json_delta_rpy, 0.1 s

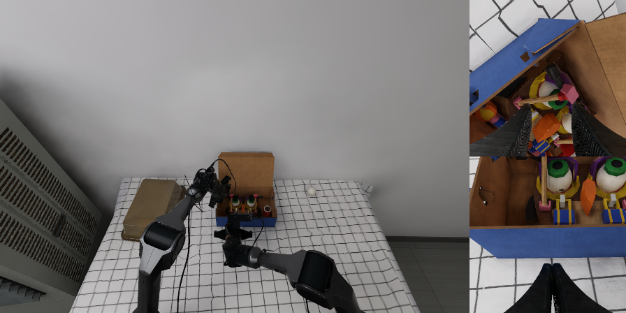R 341 58 83, 71 2 -70, 1 -100 -2, 0. L 469 96 119, 31 -26 -91, 77 -49 40, 31. Camera -67 48 936, 69 1 -73, 1 -100 0

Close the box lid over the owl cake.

{"right": {"position": {"x": 0.5, "y": 0.3, "z": 0.0}}, "left": {"position": {"x": 2.0, "y": 2.0, "z": 1.6}, "rotation": {"roll": -2.0, "pitch": 1.0, "yaw": 2.2}, "grip": 0.32}}
